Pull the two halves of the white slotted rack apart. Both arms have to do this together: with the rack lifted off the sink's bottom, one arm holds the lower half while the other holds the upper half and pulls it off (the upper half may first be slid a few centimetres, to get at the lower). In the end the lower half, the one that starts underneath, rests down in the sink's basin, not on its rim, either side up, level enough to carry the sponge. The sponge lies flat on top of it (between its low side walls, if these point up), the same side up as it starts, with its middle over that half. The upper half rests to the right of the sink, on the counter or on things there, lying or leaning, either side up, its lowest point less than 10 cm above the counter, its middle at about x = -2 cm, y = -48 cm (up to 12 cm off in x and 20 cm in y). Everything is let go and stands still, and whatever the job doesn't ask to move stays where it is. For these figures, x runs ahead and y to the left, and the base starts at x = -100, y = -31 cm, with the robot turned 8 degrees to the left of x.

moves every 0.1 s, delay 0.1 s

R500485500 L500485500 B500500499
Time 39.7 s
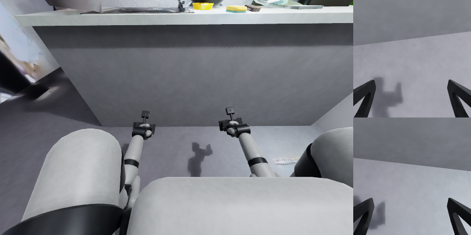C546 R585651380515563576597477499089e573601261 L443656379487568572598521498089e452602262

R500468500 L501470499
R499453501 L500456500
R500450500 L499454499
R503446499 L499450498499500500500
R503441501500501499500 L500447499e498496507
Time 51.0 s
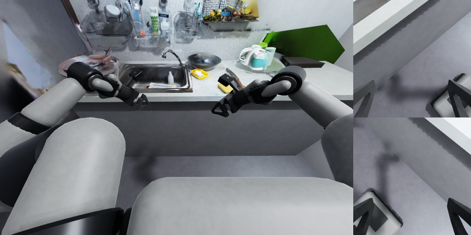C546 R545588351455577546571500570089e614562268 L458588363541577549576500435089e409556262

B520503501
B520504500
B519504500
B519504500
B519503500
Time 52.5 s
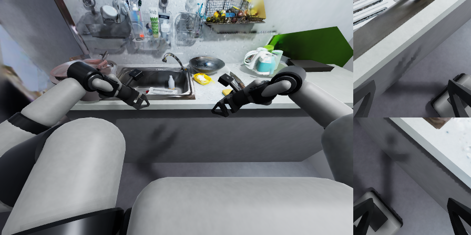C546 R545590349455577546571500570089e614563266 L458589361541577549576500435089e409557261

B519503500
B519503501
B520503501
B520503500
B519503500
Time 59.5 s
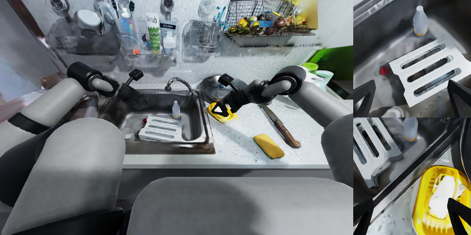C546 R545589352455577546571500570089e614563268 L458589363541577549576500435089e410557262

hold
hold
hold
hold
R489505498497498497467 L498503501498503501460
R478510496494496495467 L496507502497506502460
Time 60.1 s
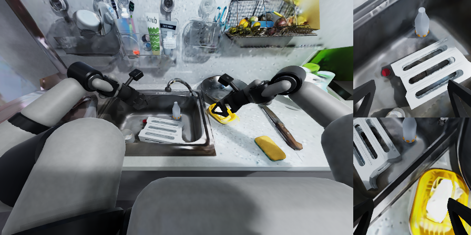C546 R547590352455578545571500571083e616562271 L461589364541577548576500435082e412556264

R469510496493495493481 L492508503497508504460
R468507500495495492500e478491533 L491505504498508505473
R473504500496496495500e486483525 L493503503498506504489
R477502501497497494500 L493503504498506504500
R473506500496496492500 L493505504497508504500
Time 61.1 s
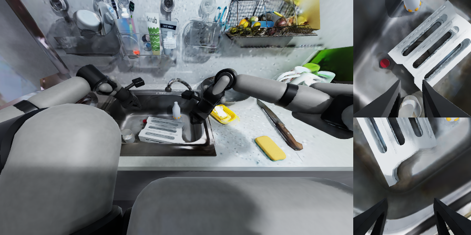C546 R519604347475595518558500582056e594544297 L454600365541588525555499417026e413547269

R473514496494492491500 L492510505497512507500
R479520491493491490500 L491513505497513507500
R485520490495491491500e471489512 L492511505497513507500
R494522493496491492500e477483508 L492510505497512508500
R498521497498490493500 L493511505498512507500
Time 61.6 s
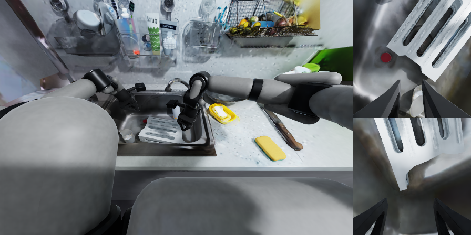C546 R512615342489599504545501589056e580541304 L449607367533594512536499407026e416547274

R499521498498490494500 L493510505499511506500
R499523493497490494500 L493510504498510506500
R499516496498494496500e486489503 L496506503499507504500
R498510499500495497500e487487502 L498503503500505503500
R498508500500495497500 L497503502500505504500
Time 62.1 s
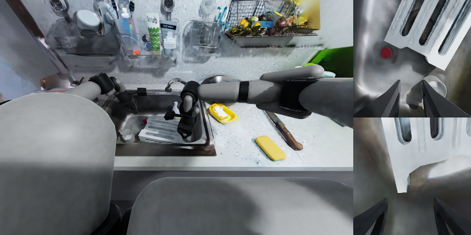C546 R512624340497600501533500594056e573539306 L446611368527596506523500403026e418548277

R498510498500494497500 L496504501499504504500
R500510498499496498500 L498503501499504502500
R500505500 L499501501499503501500
R500504501500498499500 L499501501500502502500
R500505500500497498500e492494501 L499502501500503502500
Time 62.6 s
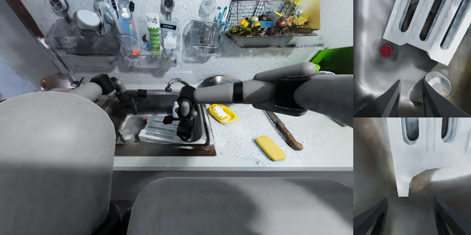C546 R511628339500600499527501596056e569537306 L445613369523597504518499402026e419549278

R500507499500496498500e491494501 L498502501500503502500
R499505500500497499500 L498502500499503502500
R498504500 L498501500499503502500
R500502501 L500501501e501494503
L500500501e501493502
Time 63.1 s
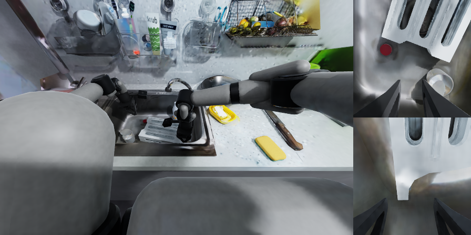C546 R511631339502600499523500597056e567536307 L444615369520598501513498401026e419549279

L501498502
L500496503
L500497502
L500498502
L500498502
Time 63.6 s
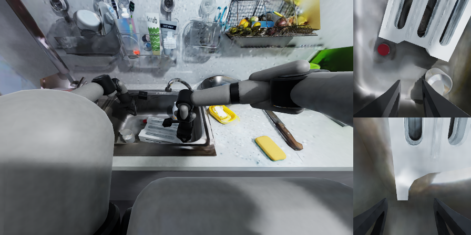C546 R511631339503600499523500597056e567536307 L444615369520598501513498401026e419548279

hold
hold
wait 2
R500507498500499499500
R499513495
R499518494
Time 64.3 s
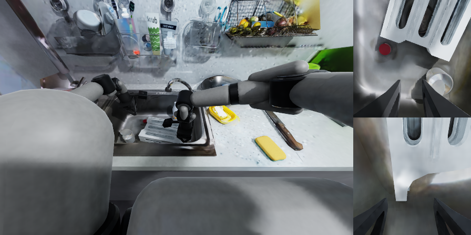C546 R512632339503600499522500597056e566537307 L444615369520598501513498401026e419548279

R499520497
R500521500
R499522499
R499522499
R500521499
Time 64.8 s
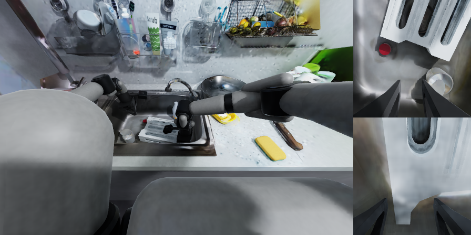C546 R512643337503600499522500598056e564544307 L444615369520598501513498401026e419548279

R500516499
R499511499
R498505500501500500460
R499502499501499499460
R499500499500499499460 Le500493500
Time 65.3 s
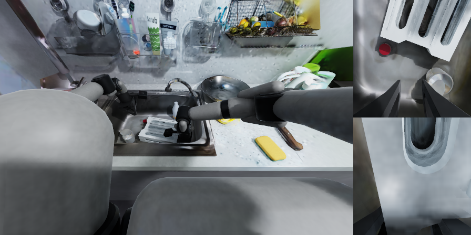C546 R511649337504600499522500598021e563548307 L444615369520598501513498401026e420547279

R500499500500499500479 Le500493501
R501499501
R501499500500499500500
R501499500500498500500
R501499500500497500496
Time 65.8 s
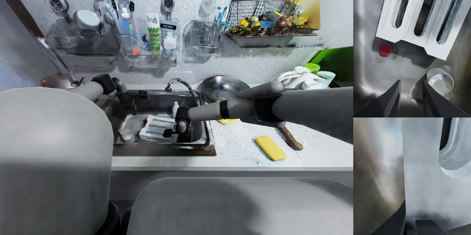C546 R511649337504600500520500598004e562547307 L444614369520598501513499401026e420546280

R501500499500494500496
R500499499500491500496
R500499500500487500496
R500499500500484500496
R500499499500486500496
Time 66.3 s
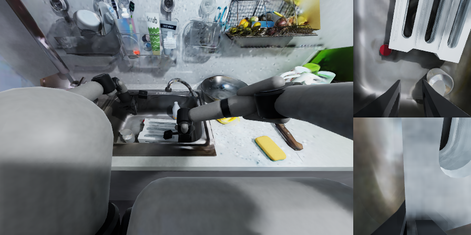C546 R512649338504600500506499600004e562544307 L444614369521598501513499401026e420546280

R500498499500490500496
R499499499500494500496
R498499498500496500496
R498499498500498500514
R498499498500499500514
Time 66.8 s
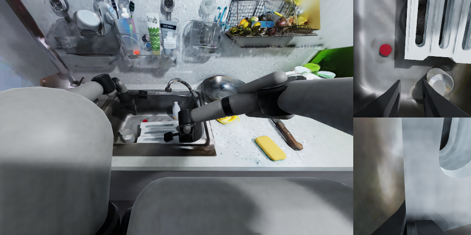C546 R513649338504600501494499600006e562541307 L444614369520598501513499401026e420546280

R498499498499499500512
R498499498
R498499498
R498499500
hold
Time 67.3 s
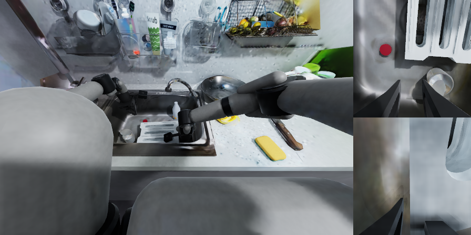C546 R512649337504600500494500600017e562541307 L444614369520598501513499401026e420546280

hold
hold
R500497500
R499494500
R497487500
R496482500
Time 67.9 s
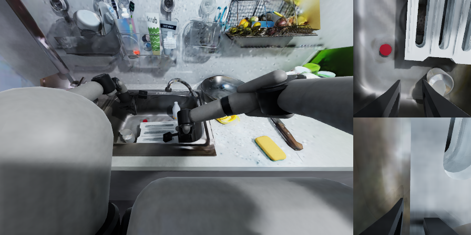C546 R511648337504600501492499600017e561540307 L444614369520598501513499401026e420546280

R497486500500501500483
R501492501500501500483
R503497499499502500495 L501503500
R502499499 L501505500500500501500
L501511501500501502500
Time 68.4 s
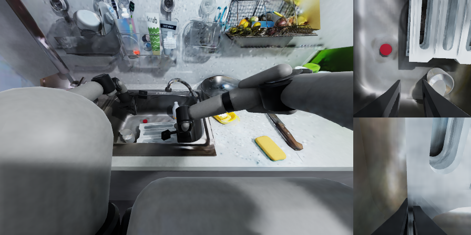C546 R510644337504600501492499600004e562537307 L444615369520598502513499401026e420547280

L502516502500502503500
R502499500 L504520502500502503500
R503499500 L505523502500502503500
R508499500 L504526501499502503500
R510498500 L504525500499502503500
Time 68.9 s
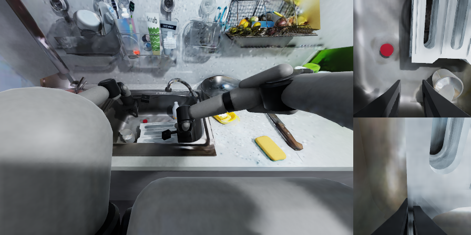C546 R511644337503600501493500600004e562537307 L444623371514599502510500401026e422550282

R510498501 L504517500
R509499501 L504513500499502502500
R509500499 L501512501
R510500499 L503512500
R509499500 L503510500500501501500
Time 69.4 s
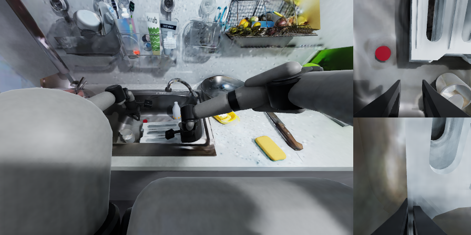C546 R516643338504600500494500600004e565536306 L445629372512599501508500400026e425554284

R505499500 L502508500
R505499500 L502508499
R506500500 L502509499499501501500
R508500500e508501499 L502511499499502502500
R506500500 L503509498
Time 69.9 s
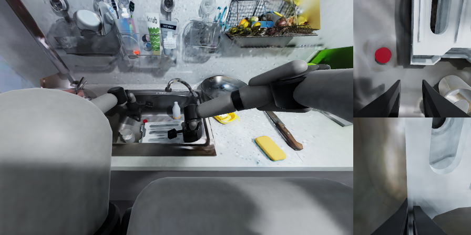C546 R518643338504600500493500600004e567535306 L445632372510599501508501400026e426555285

R503499501 L503505498
L501503499
L500503499
L501502499
hold
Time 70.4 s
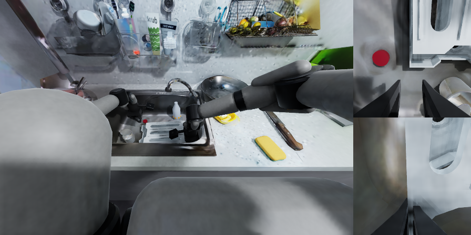C546 R519643338503600500493500600004e569535305 L446634372509600500506500400026e427556285

hold
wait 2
L504507501
L507514502
L509518502
L508518502
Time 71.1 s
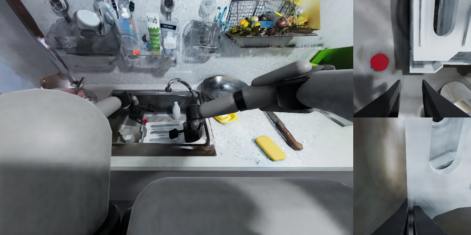C546 R519643338503600500493500600004e569535305 L448638372509600500506499400026e428558286

L505516502
L503514501
L502510501
L501508501
L501506502
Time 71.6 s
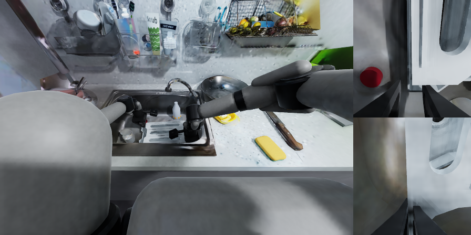C546 R519643338503600500493500600004e569535305 L449645372509600499506499400026e431562288

L501506502
L501506502
L501505502
L501505502
L500503501501499499474
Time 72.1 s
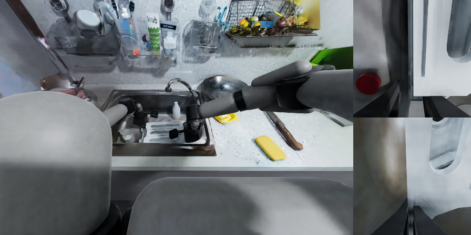C546 R519643338504600500493500600004e569535305 L449648373509600500506499400026e432564288

L501501501501499499474
L501499501500500499488
hold
L500498501
L500498501
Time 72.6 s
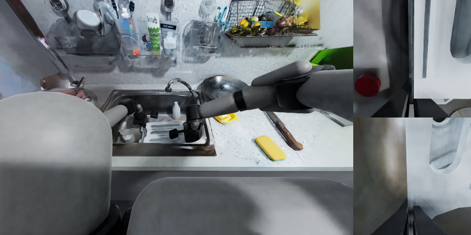C546 R519643338504600500493500600004e569535305 L449649373509600500506499400004e433565288

L500498501
L500498501
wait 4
R500496500 L501494500
R500492500 L501490499
R499487499 L501484499
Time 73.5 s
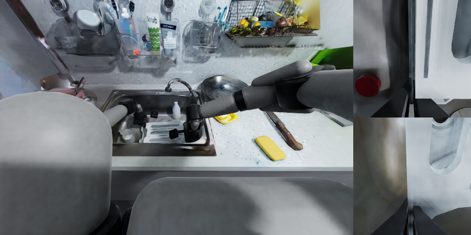C546 R519642338504600500493500600004e569534305 L449648373511599500506500400004e432564288

R499483500 L500480500
R499478500 L499474501
R500475500 L500471501
R499468500 L499464501
R498463500 L499460501
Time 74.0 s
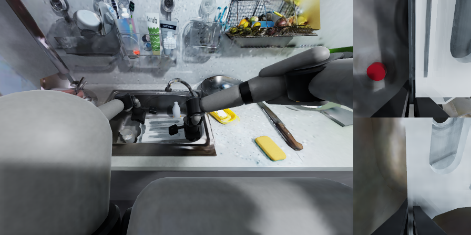C546 R519632337504600500493500600004e571526304 L449637372511599500507499400004e428558286

R497460500 L498457501
R498459501 L497456501
R499460500 L498458500
R499461500 L498460500
R498468499e505482492 L499467500
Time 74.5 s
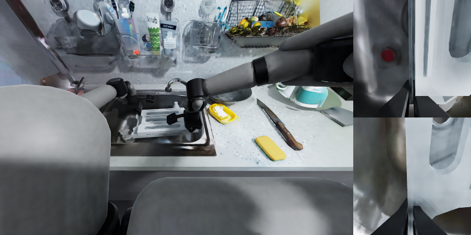C546 R518613338504600500493500600004e572515300 L448618373510599500506499400004e424549285

R498473500e504487494 L499472500
R499486500 L500484499
R500494501 L500492499
L500497499
L500498499
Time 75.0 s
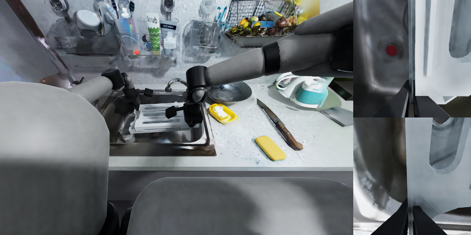C546 R517606337504600500493500600004e573510298 L448611373510599500506500400004e423545284

L500498499
L500498499
L500498499
L501498500
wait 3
R510496498
R519494497
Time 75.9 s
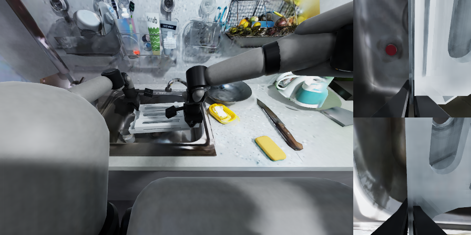C546 R518606337503600500493500600004e574510297 L448611372510600500506499400004e423545284

R529491497
R534490496
R535488493
R535487492 Le501491501
R526490493 Le501490501
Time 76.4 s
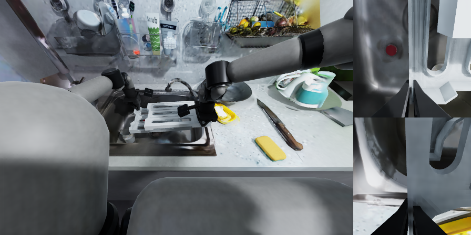C546 R533600333503600500493500600004e584503288 L449611372510599499506498400004e423545284

R525490491 L498498502
R527489486 L498498502
R532487483500502500496
R532489486501503500496
R529492484501502501496
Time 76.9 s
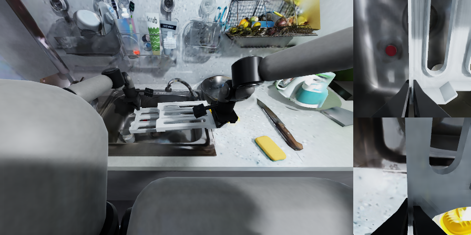C546 R547595327504600501494499600004e593497275 L448611373510599500506499400004e424543285

R525495483500503503496e522499470
R522495485500504505496e522501469
R522496486500504506496
R523499484499504506496 Le501492501
R529499484500506505496 Le501492501
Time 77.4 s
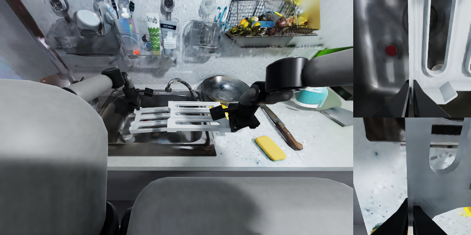C546 R557593320497600501498499600004e601496261 L448611372510599500507499400004e424543285

R532499484501507505496 L500497502
R524499488500506503496 L501497502
R524499490500508503496 L501501499
R528499490501509504496 L500503499
R536502486500512505496
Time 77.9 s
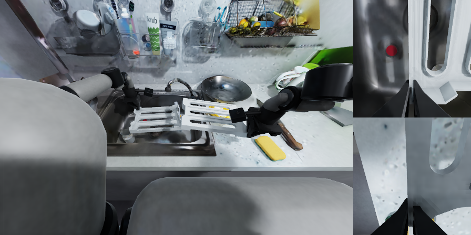C546 R571593313490599502511499599004e607498243 L448611372510599500507499400004e424541285

R536501487501513504496 L500504500
R537500490501514504496 L501505500
R536500490501514504496 L502507500
R537500490501515503496 L501510499
R537501489501516503496 L501513499
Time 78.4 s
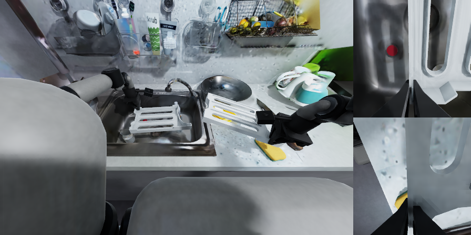C546 R587594306484599506533500594004e609503227 L448611373510599501507500400004e424542285

R534501491501514502496 L500514498
R534502490501515501496 L501517498
R536502490500516500496 L501519499
R529502492500513500496 L501516499
R528502492500514500496 L501518498
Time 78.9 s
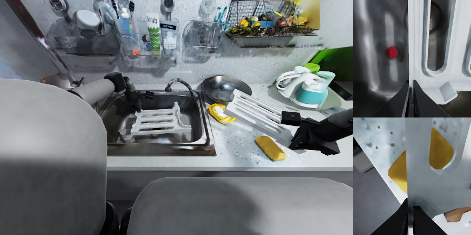C546 R603594303485598512554498584004e608507217 L448618373510599500507500400004e425545286

R531503490500517501497 L501521499
R527502492500514500496 L502518498
R528503492499514500496 L502520497
R530504491499517500496e500495501 L501522499
R537504491499521499496 L501526499
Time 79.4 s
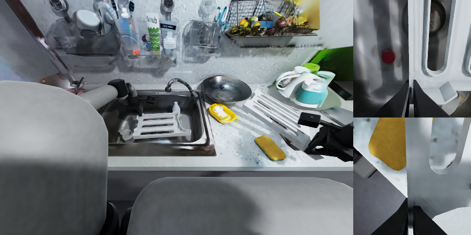C546 R614594300487598515570498571004e608508214 L448624373510599500507500400004e426548287

R532511485497521500496 L502529497
R523514486496520502496 L503527498
R526507494498520499496 L503525500
R519505500497519499496 L503522500
R514507501495519499496 L502521500
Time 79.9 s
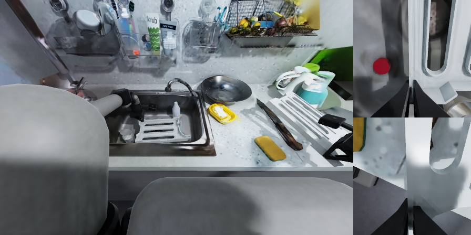C546 R629597296494599515592499539004e609506220 L449637373510600500506499400004e429555288

R513509503493518498496 L502518499500500500497
R511510505492518498496 L501516499
R510512505490517498496 L502513499
R509513504490516498496 L501512500
R505510502493510499496 L501508500
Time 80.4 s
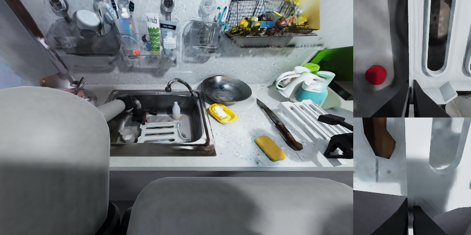C546 R634602299500600503600499509004e612505234 L449644373510600500506499400004e431558289

R503509501495506500496 L501507499
R504509500496506500496 L501507499
R505506501497505499496 L500507499
R502506499 L500507499
R502506499 L501507500
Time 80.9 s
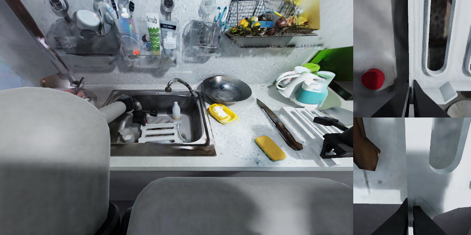C546 R635605300500600498600500502004e613506242 L449646373510600500506499400004e432560290

R503505499 L501505500
R502505500 L502506499
R502506500 L500506499
R502507499 L500506499
R502506499 L500506499
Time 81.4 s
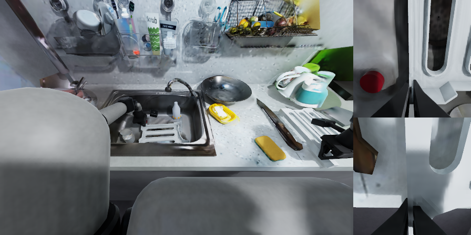C546 R635607300501600497600499502004e613506243 L449648373510600500506499400004e433561290

R503504499 L501504499
R503502499 L501503499
R503502499 L501502499
R502502499 L501502499
R502502499 L501503499
R501501499 L501503499
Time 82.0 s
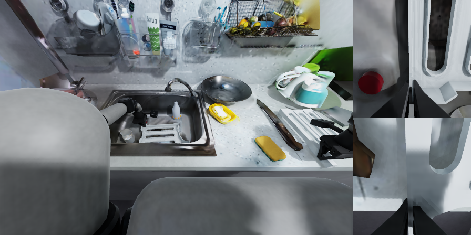C546 R635608300501600497600499501004e613506244 L449649373510600500507499400004e433561290

L500501499
hold
hold
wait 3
R500499500500500500529 L500500500500499500523
R500499500500500500529 L500500500500499500523
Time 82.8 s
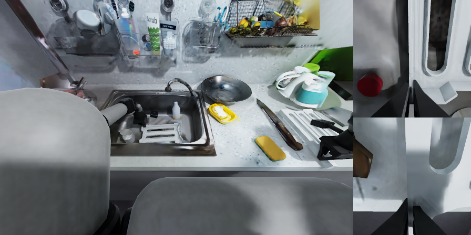C546 R635609300501600497600499501011e613506244 L449649373510599500507499400009e433561290

R500499499500500500522 L500499500500500500518
hold
hold
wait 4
R500492500500498500500 L500494500
R500484500501497500500 L499489500
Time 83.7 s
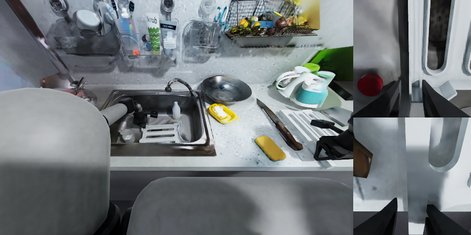C546 R636608300501600497600499502032e613506242 L449649373510599500506500400026e433560290

R498474501503495501500 L498479499
R497469501503493501500 L496470499
R494475501504494500540 L495463502
R490484502504495500540 L493464501
R481491502504495501540 L494467496500498499500
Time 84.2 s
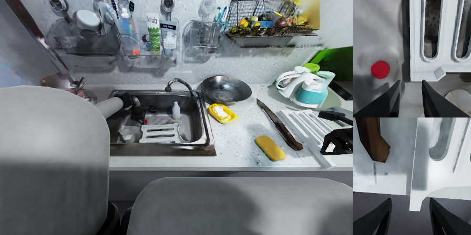C546 R633597301501600503599499511065e612504235 L448636373510599501507501400026e428554287

R476491504505495501525 L494467493500496498500
R469492506507495501514 L491465490500494497500
R464493507507496502500 L491464489500493496500
R476495505505498502500 L493476493499495497500
R477495506505498501500 L493477492500494497500
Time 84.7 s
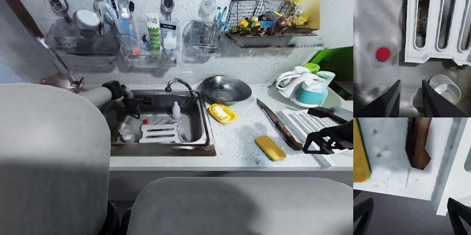C546 R620595302498599511598500518089e611504229 L446622369515599503514501401026e422546282

R471495507506498501500 L495472488500492494500
R470496505504497502500 L493474491501493496500
R473495506504497501500 L489472493503492496500
R470495507506497501500 L493469488503490494500
R472497505504497502500 L493476491502493496500
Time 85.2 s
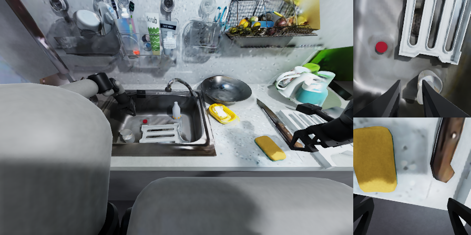C546 R606593306496598520597499523089e610504227 L445608363526596507527499404026e417537274

R479497504503498502500 L489478491502492497500
R481496505504499501500 L494476490502492495500
R480497503503498501500 L494478492502493496500
R488498502 L492481495502494497500
R494498502 L496483494502495497500
